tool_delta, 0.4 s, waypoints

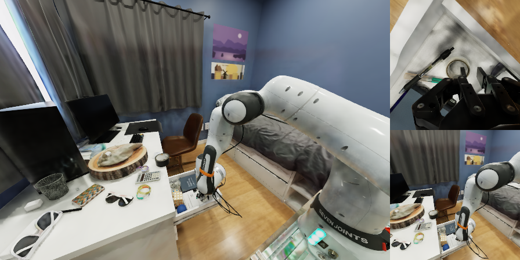R 41 731 527, 1 100 0, -47 0 -88, 26. Camera 523, -1 39 92, 100 1 0

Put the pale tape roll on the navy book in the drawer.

R497499526500500500499
